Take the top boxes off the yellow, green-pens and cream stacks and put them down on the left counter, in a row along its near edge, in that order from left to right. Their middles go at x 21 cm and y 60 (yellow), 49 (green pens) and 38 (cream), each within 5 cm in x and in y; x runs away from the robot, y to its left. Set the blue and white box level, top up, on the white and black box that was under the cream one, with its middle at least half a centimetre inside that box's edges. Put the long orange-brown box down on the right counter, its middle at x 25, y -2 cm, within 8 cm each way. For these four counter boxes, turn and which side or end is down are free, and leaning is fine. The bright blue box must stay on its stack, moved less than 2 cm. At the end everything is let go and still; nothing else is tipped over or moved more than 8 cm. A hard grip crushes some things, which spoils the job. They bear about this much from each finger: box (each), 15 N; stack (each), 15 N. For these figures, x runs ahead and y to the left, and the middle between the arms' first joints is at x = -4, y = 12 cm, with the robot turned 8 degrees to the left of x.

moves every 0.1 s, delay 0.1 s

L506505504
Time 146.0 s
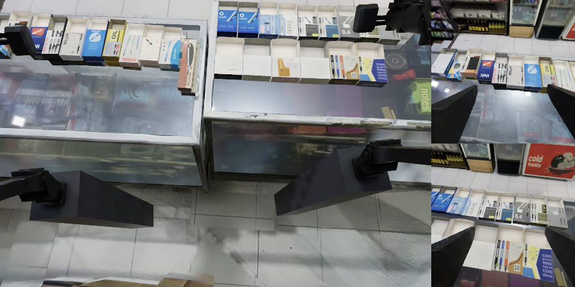C571 R602646391492568573600502509086 L369640370493564576600501508086

L513511509499501500500
L527522518497503500500
L538530525496504500500
L546536530496505500500
L546537531496505499500
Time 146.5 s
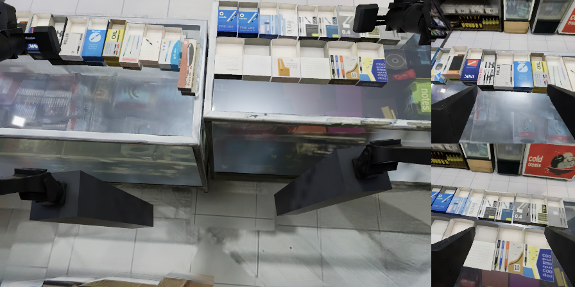C571 R602646391492568573600502509086 L384652380498568573600502502086

L546537531495504499500
L546537530495504500500
L547536531496505500500
L547536531496505500500
L545535530496504499500
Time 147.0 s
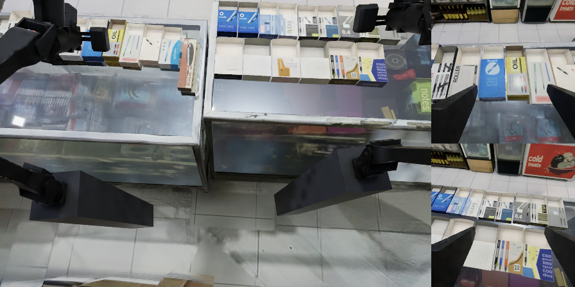C571 R602646391492568573600502509086 L407671396504574567600501493086

L543533529496504499500
L532525522497503500500
L521516514498502500500
L510506507
L503501502
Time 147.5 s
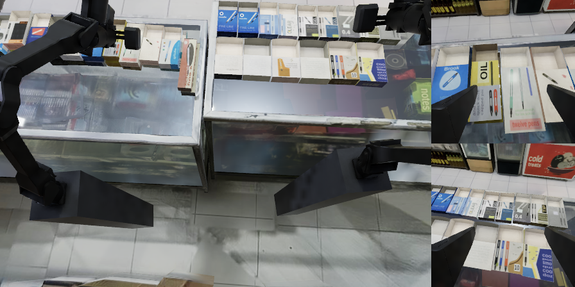C571 R602646391492568573600502509086 L421683405507577563599500489086

hold
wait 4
L502502509501500500500
L504503518502500500500
L507507538504500500500
L509509554505499499500
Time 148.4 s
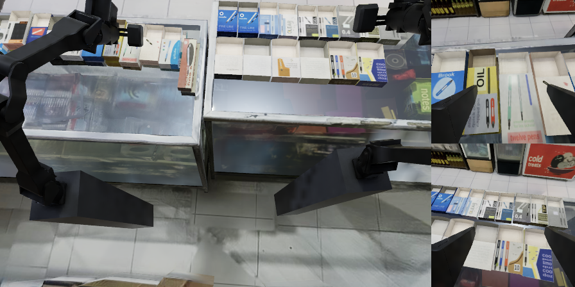C571 R602646391492568573600502509086 L422684412508575565599500489086

L511510563506499499500
L511510564506499499500
L509513551505500500500
L507515538504500500500
L504523520
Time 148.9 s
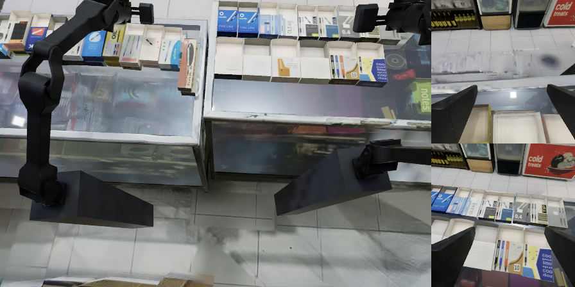C571 R602646391492568573600502509086 L427691440507569572600500490086

L501528507
L499521492
L499510482
L499501475
L499502471
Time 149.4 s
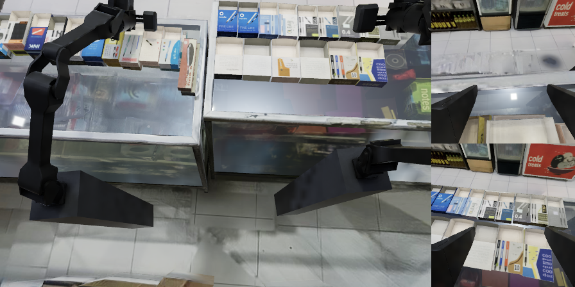C571 R602646391492568573600502509086 L426699436507569572600500490086

L498502470
L498502471
L498495480
L499488488
L499480491
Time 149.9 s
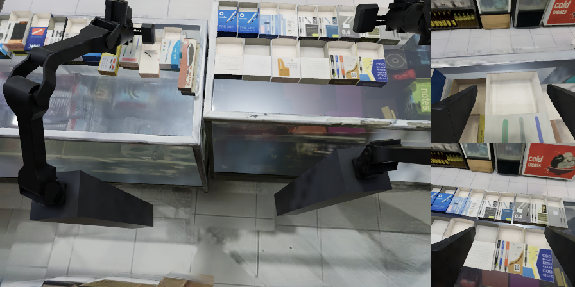C571 R602646391492568573600502509086 L426696424507569572599500490086

L496475490498500500500
L488484474493499500500
L482493459489498501500
L475500446485497501500
L473500440484498501500
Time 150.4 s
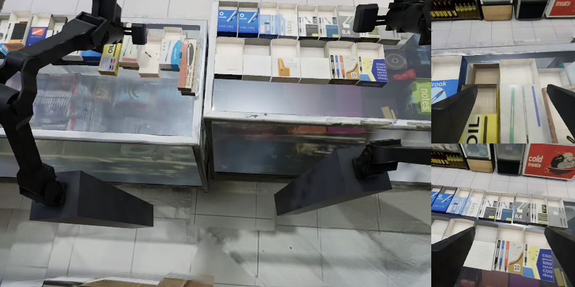C571 R602646391492568573600502509086 L419689409504578563600500493086

L473500439484498501500
L473500442485498501500
L481499457489498501500
L488500471493499501500
L495500488497499500500
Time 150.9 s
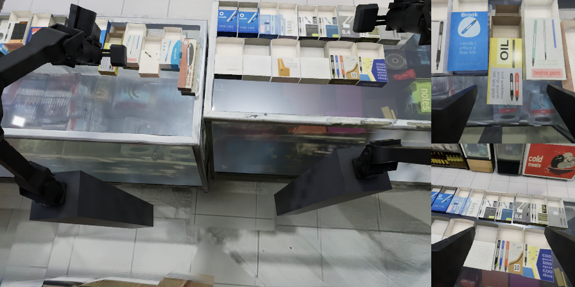C571 R602646391492568573600502509086 L408687385502589545600500496086

L498500496
hold
hold
L499507502500501500495
L500513504500502500495
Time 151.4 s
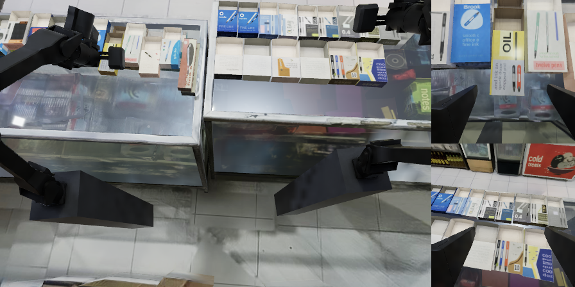C571 R602646391492568573600502509086 L408688384502590544600500497083

L498521507500502500495
L498525508500502500496
L498523507500502500495
L498519505500501500495
L499510502500501500495
